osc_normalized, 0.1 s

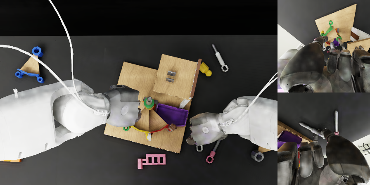R 326 -164 11, 1 0 -100, -2 -100 0, 10, tips -44 -85 192, -42 -102 192, -26 -77 96, -8 -80 90, 10 -86 79. L 375 80 217, 23 8 -97, 26 -97 -2, 18, tips -45 82 192, -43 107 191, -25 79 99, -6 81 93, 14 87 84. Camera 260 33 1030, 20 0 -98, 2 -100 0

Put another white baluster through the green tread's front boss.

[0.004, -0.001, 0.051, 0.000, 0.000, 0.000, 1.00, 0.000, 0.000, 0.000, 0.000, 0.000, 0.000, 0.000, 0.000, 0.000, 0.000, 0.000, 0.000, 0.000, 0.000, 0.000, 0.000, 0.000, 0.000, 0.000, 0.000, 0.000, 0.59, 0.000, 0.000, 0.000, 0.000, 0.000, 0.000, 0.000, 0.000, 0.000, 0.000, 0.000, 0.000, 0.000, 0.000, 0.000]
